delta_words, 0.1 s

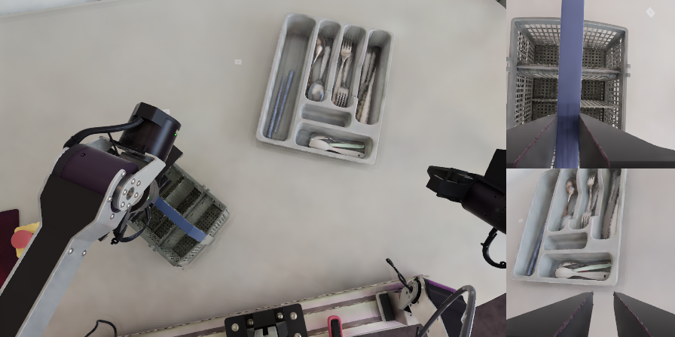R 318 544 143, -22 76 61, 93 35 -9, 16. L -181 539 106, -19 97 16, 65 0 76, 15. Camera 762, 0 96 26, 100 0 0

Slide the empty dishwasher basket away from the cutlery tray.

R right 0 open 1 L left 19 up 4 near 9 tipaway 1 ccw 7 close 15
